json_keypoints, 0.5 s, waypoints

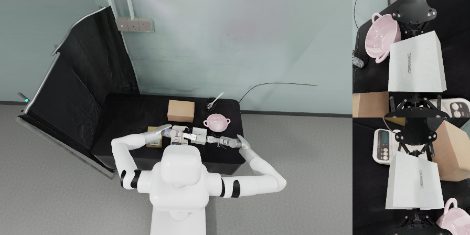R 421 -193 81, 40 66 -64, 88 -7 47, 0. L 433 -68 81, 33 -64 -70, -88 7 -48, 0. Camera -150 8 1377, 49 3 -87, 9 -100 1
{"right": {"points": [372.6, -271.9, 157.1, 411.9, -192.0, 76.0, 429.4, -193.5, 85.5]}, "left": {"points": [394.1, 8.7, 165.2, 424.4, -67.1, 76.7, 442.0, -68.6, 86.3]}}

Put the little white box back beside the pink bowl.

{"right": {"points": [360.0, -305.4, 123.3, 400.2, -226.2, 42.0, 417.8, -228.0, 51.4]}, "left": {"points": [385.7, -29.0, 131.4, 413.8, -105.8, 43.0, 431.3, -107.7, 52.5]}}
